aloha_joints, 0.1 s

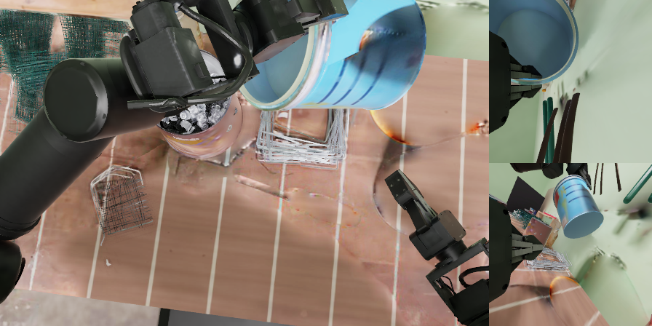R joints -2 -53 68 -94 -98 -33 30, 325 -160 123, 75 65 -10, 29 -47 -83, 0. L joints -26 32 -31 -123 129 15 58, 458 -7 401, 52 -70 -49, 11 -51 85, 13. Camera 165 23 984, 18 7 -98, 14 -99 -4
[-0.452, 0.554, -0.537, -2.141, 2.254, 0.269, 1.004, 0.13, -0.038, -0.925, 1.194, -1.633, -1.714, -0.582, 0.529, 0.00]

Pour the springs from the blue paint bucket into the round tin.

[-0.452, 0.554, -0.537, -2.141, 2.254, 0.269, 1.004, 0.00, -0.038, -0.925, 1.193, -1.635, -1.715, -0.583, 0.531, 0.00]
